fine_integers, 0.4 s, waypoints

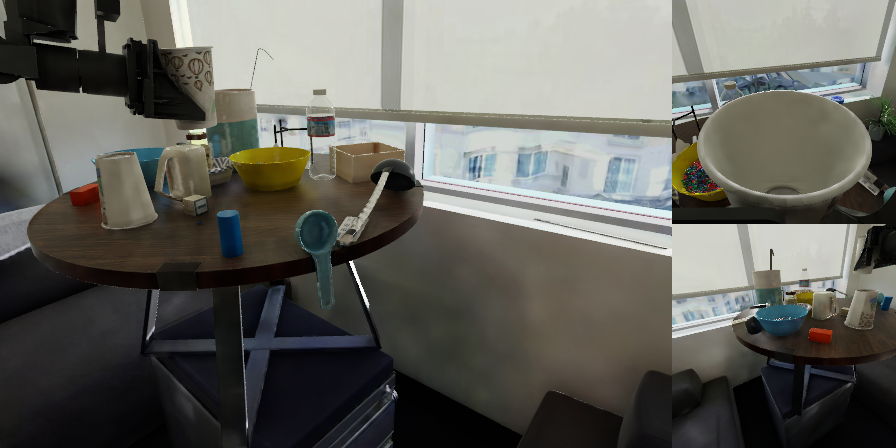R 459 -51 178, 91 -39 -15, -40 -92 0, 67. Camera 68 -608 240, 75 55 -37, 58 -81 -3
45894,-5073,17782,21578,-4510,18477,6665

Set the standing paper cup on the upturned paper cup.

39998,3598,18462,23423,-1701,19133,6437
